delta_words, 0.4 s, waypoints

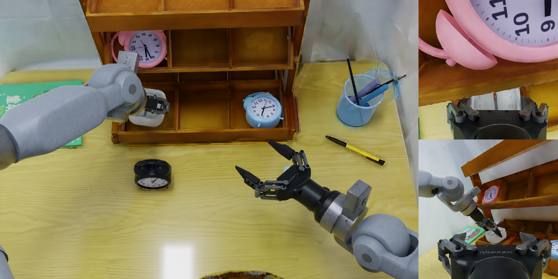R 86 953 454, -73 14 67, 67 30 68, 101. L -151 1118 659, 10 91 41, 98 -3 -18, 87. Camera 1167, 0 89 45, 100 0 0

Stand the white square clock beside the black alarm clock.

R right 0 open 1 L left 13 up 65 near 38 tipaway 14 cw 23 tipleft 5 close 41
